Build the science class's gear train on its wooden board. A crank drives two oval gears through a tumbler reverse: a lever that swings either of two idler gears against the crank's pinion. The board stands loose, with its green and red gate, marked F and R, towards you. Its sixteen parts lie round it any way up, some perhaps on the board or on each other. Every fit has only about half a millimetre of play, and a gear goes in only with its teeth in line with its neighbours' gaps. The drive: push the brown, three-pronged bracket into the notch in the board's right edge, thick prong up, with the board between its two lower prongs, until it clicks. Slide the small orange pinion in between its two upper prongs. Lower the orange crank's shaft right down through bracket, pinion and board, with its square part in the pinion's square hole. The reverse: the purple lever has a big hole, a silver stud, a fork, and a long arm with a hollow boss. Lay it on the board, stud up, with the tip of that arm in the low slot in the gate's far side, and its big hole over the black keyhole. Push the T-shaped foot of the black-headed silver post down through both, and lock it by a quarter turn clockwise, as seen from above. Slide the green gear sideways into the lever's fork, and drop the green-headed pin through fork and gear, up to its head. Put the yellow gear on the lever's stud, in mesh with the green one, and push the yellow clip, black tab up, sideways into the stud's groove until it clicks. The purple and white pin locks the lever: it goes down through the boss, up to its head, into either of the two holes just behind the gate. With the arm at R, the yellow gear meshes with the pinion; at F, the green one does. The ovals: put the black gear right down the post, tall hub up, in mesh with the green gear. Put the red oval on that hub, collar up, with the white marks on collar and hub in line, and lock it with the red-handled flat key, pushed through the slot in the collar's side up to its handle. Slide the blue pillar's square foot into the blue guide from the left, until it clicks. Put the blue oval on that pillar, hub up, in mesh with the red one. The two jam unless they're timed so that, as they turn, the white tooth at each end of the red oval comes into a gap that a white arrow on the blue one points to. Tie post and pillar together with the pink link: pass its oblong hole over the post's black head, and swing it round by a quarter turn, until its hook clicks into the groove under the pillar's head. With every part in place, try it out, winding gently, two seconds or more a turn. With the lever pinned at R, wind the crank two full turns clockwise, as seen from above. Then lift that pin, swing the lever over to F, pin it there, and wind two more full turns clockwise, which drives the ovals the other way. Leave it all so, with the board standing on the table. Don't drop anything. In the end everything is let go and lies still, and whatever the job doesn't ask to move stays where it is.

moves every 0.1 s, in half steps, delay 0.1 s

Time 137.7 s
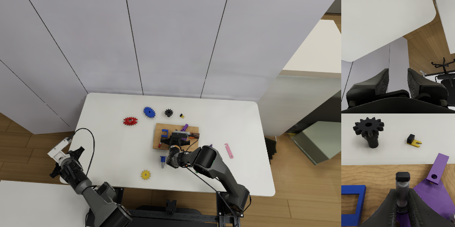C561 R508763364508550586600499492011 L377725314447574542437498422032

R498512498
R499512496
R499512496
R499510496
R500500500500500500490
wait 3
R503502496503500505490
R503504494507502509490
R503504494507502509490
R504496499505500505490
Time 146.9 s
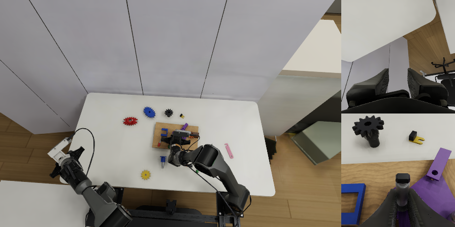C561 R508765365504553585599506492011 L377725314447574542437498422032

R497506495498500487490
R499508496500502486490
R499510494500500490490
R501510494499500494490
R501508494
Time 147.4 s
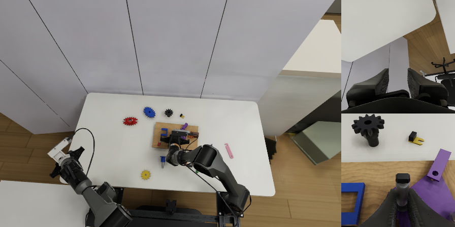C561 R507765366507553584600501491011 L377725314447574542437498422032

R501508494
R503508494
R501508492
R501510492
R501508494
R503504494496498501490
R503500496493498505490
R505498497491496507490
R501496496488494510490
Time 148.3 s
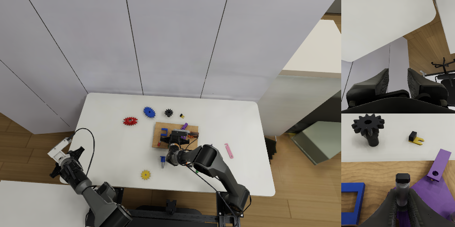C561 R507765366507554584600501491011 L377725314447574542437498422032

R501496496491496507490
R501498496495496505490
R501498496498498510490
R501498496499498516490
R501500496492498511490
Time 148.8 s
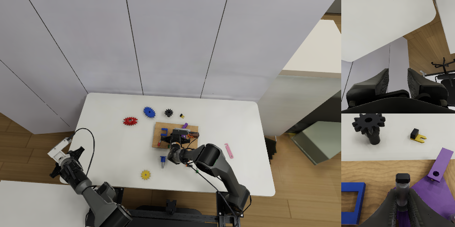C561 R507765366503557582600504494011 L377725314447574542437498422032

R501504496487500506490
R499504496486502498490
R497504495489502492490
R499504494497502491490
R499504492506502491490
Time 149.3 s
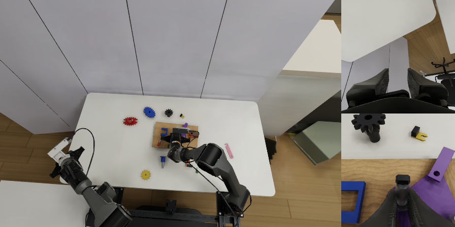C561 R507765366504561580600502493011 L377725314447574542437498422032

R503500492513502496490
R501498492516500503490
R503498492512500510490
R503498494508500514490
R503502494498498512490
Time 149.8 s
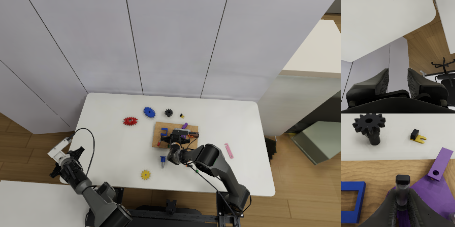C561 R507765366504556583600504493011 L377725314447574542437498422032

R503504496492498511490
R501504496492500501490
R497504493496500489490
R495506493498500487490
R499510494502502488490
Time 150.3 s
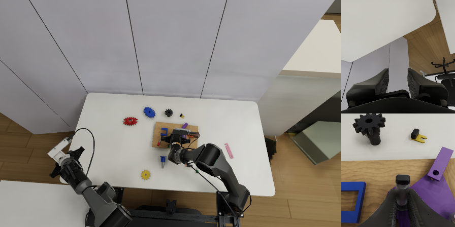C561 R507765366503557582600504493011 L377725314447574542437498422032

R499510494501500492490
R501510494
R501508494
R501508494
R501508494
R501508494
R501508494
R501508494
R503504494496498501490
R503500496493498505490
R503498496491496507490
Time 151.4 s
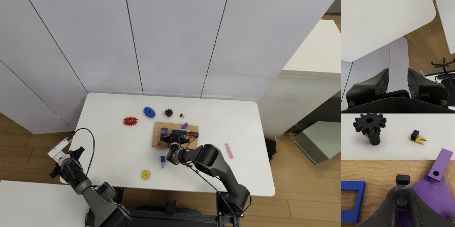C561 R507765366505556583600501493011 L377725314447574542437498422032

R501498496486494508490
R501498496491496507490
R501498496495496505490
R501498496498498510490
R501498496499498516490
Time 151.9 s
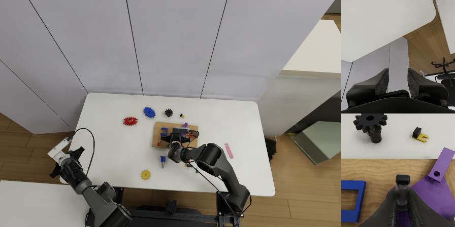C561 R507765367502559580600503495011 L377725314447574542437498422032

R501502496492500511490
R499506496485500506490
R499506494486502498490
R497506493489502492490
R499506492497502491490
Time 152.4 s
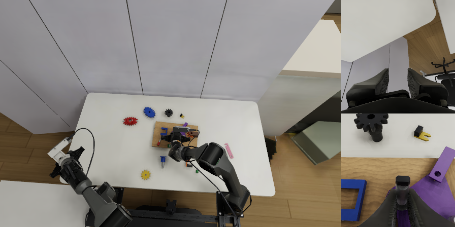C561 R507765367501562578600503496011 L377725314447574542437498422032

R502506490506502491490
R504502490511502496490
R502500490514500502490
R503500492511500508490
R503500492508498514490
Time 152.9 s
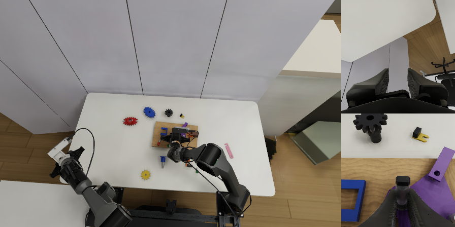C561 R507765367503559580600503495011 L377725314447574542437498422032

R503502494500498512490
R503506494492498511490
R499506494492500501490
R497506493493500491490
R497508493498502487490
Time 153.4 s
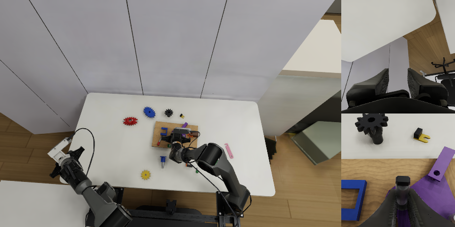C561 R507765367500559581600506496011 L377725314447574542437498422032

R499510494500502486490
R499512492502500490490
R501510492
R503510492
R501510492
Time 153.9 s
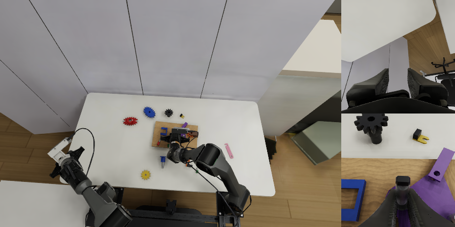C561 R506765367504558581600501495011 L377725314447574542437498422032

R501510492
R501512492
R501512492
R501510492
R501502494
R503494496500500500490
R503494496500500500514
R503496496500500500512
R503494496500500500508
R508488501
R510484502504504499500
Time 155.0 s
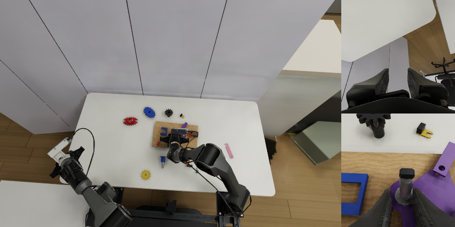C561 R505766366502560580600501497022 L377725314447574542437498422032

R510484502506504499500
R510484504506504499500
R508484503506502499500
R504484503
R500488502
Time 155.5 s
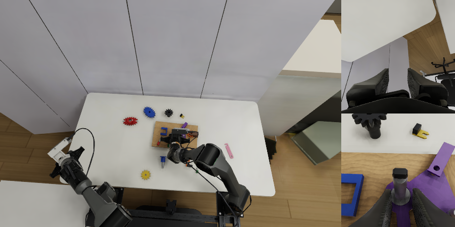C561 R507766366504560580600500495022 L377725314447574542437498422032

R496492501
R496496501
R496496501
R496498501
hold
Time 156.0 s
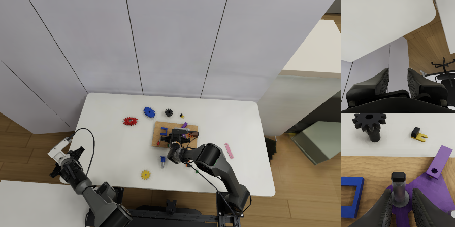C561 R507765366504559581600500495022 L377725314447574542437498422032

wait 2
R499486492
R498474486
R502464478
R506464475
R511470482505490493500
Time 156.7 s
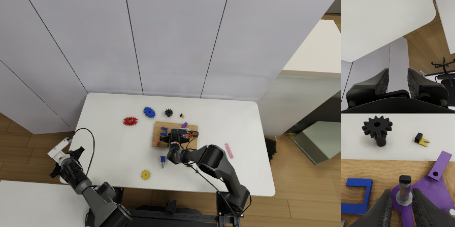C561 R505760364502558582600502496022 L377725314447574542437498422032

R512476488512478488500
R511486496517466487506
R506488503520460489506
R505488507519458495500
R507488509518458499500
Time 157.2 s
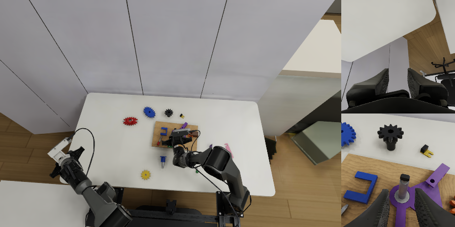C561 R506756362489551585598494517028 L377725314447574542437498422032

R507488509513458504500
R507488509511458508500
R507488507506458511500
R505488505504460515500
R505492505499462516500
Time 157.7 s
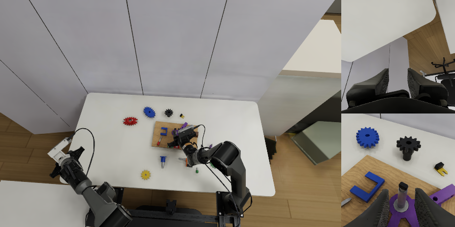C561 R508754363461543581589496545028 L377725314447574542437498422032

R506494503497462516500
R506494503495462515500
R506494501493462515500
R508492499494460513500
R508490503496460511500
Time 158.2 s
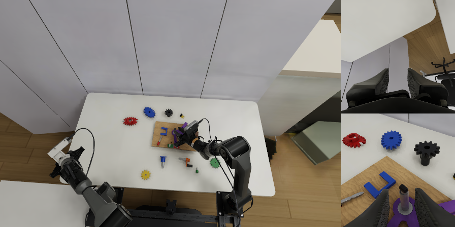C561 R509752363436540565573507568028 L377725314447574542437498422032

R507488505497458508500
R508494503497456506500
R508500501498454498500
R510504500499452494500
R510506500502454488500
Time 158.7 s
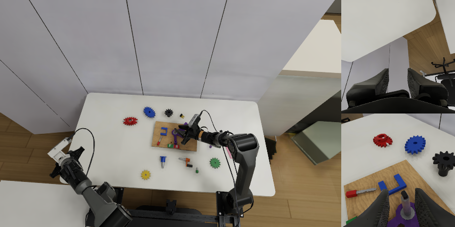C561 R510749364417537542548510587028 L377725314447574542437498422032

R512508500505456485500
R512510500506458479500
R512508500508460477500
R506514501503472482500
R502522502500482488500
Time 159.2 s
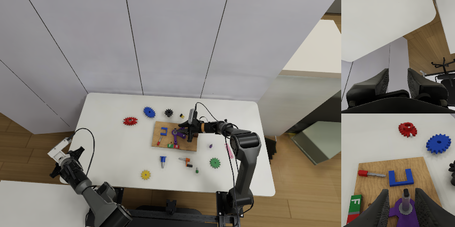C561 R511748364413546516518500598028 L377725314447574542437498422032

R499526506497490493500
R497526508497494495500
R497520508
R497514506
R497508504
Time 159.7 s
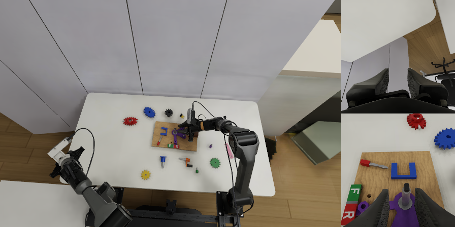C561 R511751364414550509510499599028 L377725314447574542437498422032

R499508504
R499508506
R499506504
R499502504
hold
